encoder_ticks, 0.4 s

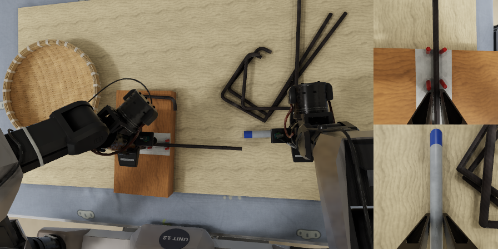R joints 3 108 -41 4 0 -88, 269 -313 30, -1 1 -100, 100 2 -1, 18. L joints -47 125 -92 50 7 48, 250 57 78, -19 0 -98, -98 6 19, 8. Camera 297 -206 736, 0 22 -98, -2 -97 -22
2088,3273,1587,2091,2050,1042,18,1518,3471,1002,2617,2124,2595,8

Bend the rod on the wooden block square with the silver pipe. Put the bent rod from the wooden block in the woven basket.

2082,3253,1600,2095,2052,1045,0,1522,3475,1000,2619,2120,2598,0
